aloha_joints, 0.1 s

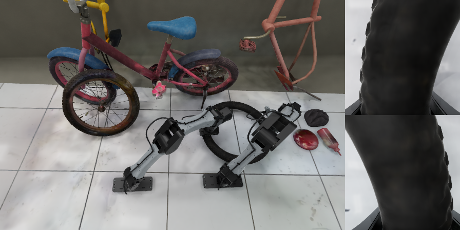R joints -51 115 84 -54 -9 -52, 267 -521 51, 19 3 -98, 2 -100 -3, 48. L joints -60 136 119 -68 -10 -61, 261 -175 52, 19 1 -98, 1 -100 -1, 50. Camera -196 34 980, 53 -2 -85, -4 -100 0
[-1.054, 2.379, 2.079, -1.193, -0.171, -1.063, 0.51, -0.896, 2.001, 1.470, -0.950, -0.164, -0.908, 0.49]

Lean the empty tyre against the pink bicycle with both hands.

[-1.057, 2.365, 2.079, -1.193, -0.179, -1.064, 0.10, -0.896, 1.988, 1.464, -0.937, -0.160, -0.909, 0.06]
